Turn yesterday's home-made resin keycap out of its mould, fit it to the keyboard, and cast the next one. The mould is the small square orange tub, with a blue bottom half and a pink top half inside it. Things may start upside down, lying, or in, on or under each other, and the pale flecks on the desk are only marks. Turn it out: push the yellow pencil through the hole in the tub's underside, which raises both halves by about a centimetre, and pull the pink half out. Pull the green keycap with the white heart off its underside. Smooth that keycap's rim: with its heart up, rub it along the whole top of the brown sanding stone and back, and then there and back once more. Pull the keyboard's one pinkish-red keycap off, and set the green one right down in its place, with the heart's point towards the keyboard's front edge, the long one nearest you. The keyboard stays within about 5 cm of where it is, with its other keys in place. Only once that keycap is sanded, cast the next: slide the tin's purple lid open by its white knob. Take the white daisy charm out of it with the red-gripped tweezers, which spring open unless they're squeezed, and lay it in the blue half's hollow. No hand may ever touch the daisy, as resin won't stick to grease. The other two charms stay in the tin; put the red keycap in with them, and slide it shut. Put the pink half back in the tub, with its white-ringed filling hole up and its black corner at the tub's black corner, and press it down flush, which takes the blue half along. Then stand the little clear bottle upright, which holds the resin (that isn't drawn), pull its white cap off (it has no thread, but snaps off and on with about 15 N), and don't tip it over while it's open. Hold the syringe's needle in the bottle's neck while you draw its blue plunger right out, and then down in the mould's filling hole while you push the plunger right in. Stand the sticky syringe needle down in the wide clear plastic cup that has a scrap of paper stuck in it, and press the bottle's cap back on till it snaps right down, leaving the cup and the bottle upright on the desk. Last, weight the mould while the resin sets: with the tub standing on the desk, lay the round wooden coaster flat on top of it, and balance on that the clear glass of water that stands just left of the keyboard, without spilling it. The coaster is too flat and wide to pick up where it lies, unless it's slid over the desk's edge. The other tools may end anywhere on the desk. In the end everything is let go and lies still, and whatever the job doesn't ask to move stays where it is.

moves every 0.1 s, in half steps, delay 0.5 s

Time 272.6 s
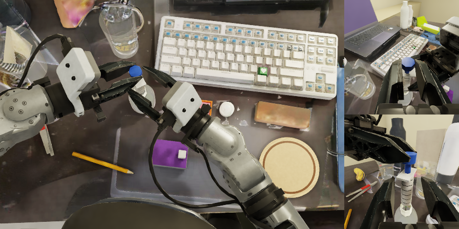C576 R484646302421498562562500579039e545643234 L487637302587525544546497411019e418605250

R500506502
R500506502
R500506502
R500506502
R500504500
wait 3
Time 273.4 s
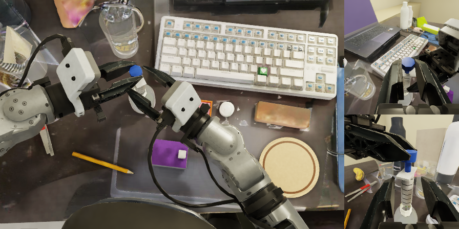C576 R484646303421498562562500579039e545643234 L487636302587524544546497411019e418605250

R498500500500500500461
R498500500500500500461
R500502500500500500475
R500502500500502500483
R500502500500502500483
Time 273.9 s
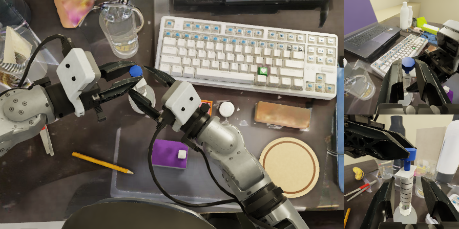C576 R484647303422499562562500578039e545643234 L487636302587524544546497411019e418605250

R500500502500500500483
R500502500
R502502500
hold
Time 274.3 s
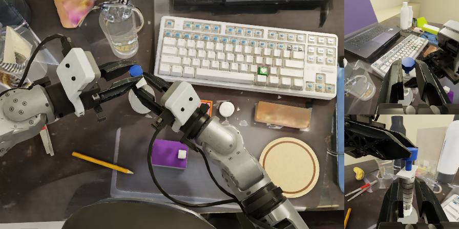C576 R484646303421499562562500579018e545643234 L487636302587524544546497411019e418605250

hold
R502506502498502498490 L502496502502500498490
R504512501 L502490502
R504516499495502497490 L502480502504500497490
R504518499495502497490 L505470503
R504516499493502497490 L503464504
R502516500495500497490 L502462502
R502516498495500497490 L502472502
R504516499495500497490 L502474502
R502512500 L502476502
R502512500 L502476502
R504512499 L502478502
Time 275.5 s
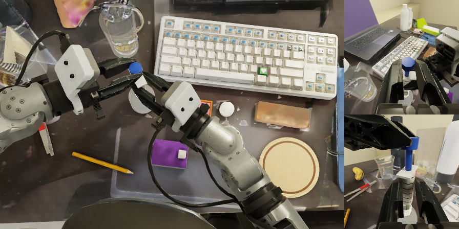C576 R484647303422498562562500578018e545643234 L487633302587524544546498411019e417603250

R502512500 L502480502
R502512500 L502482502
R502514500 L502482502
R502508500498502498490 L502490502
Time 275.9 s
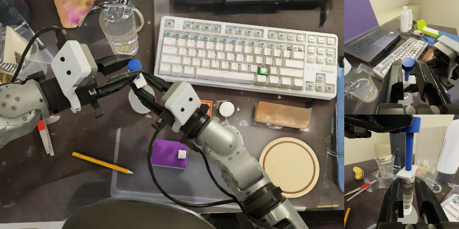C576 R484647303421499562562500579018e545643234 L487630302586524544546498411019e417601249

R502502500 L502496502502502498490
R502504502 L502496502
R502504502 L502496500
L502494500
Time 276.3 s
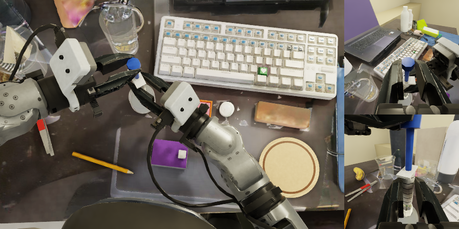C576 R483647302421498562562500579018e544643234 L487629302586525544546498411019e417600249

R502504500 L502494500
R502504500 L502494500
R502504500 L502494500
R502504500 L502494500
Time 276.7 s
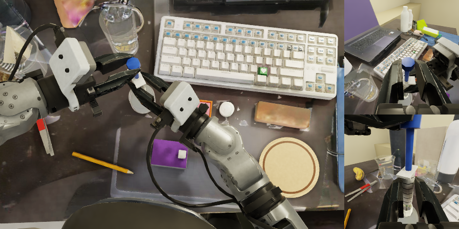C576 R483647303421499562562501579018e544643234 L486629302586525544546498411019e417600249

R502504500 L502494500
R502504500 L502496500
L502496500
L502496500
L502496500
L502496500
L502496500
L502496500
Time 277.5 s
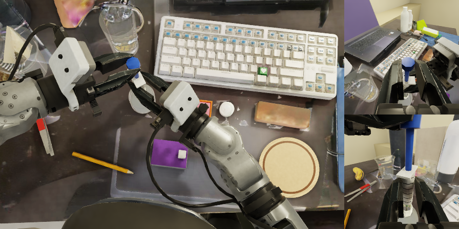C576 R483647303422499562562500578018e544643234 L486629302586525544546498411019e417600249

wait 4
L502498500500500498524
L502498500500500498524
L500500500500500500519
R498484502507498505490 L492518503495496507500
R496484503507498505490 L492518503495496507500
R498490502 L492518503495496507500
R496490503 L492518503493496505500
R496490503 L492518503493496505500
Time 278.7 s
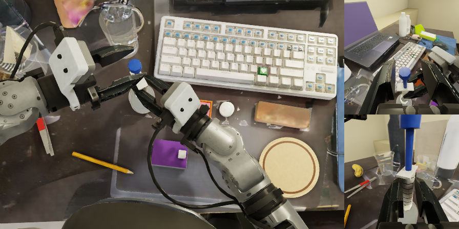C576 R484649302422503563563502578018e545643234 L488626302588520543544499410038e417600249

R498492502 L492514503495496505500
R498492502 L469498493497496505500
R498492502 L445482482497496505500
R498492502 L432468476
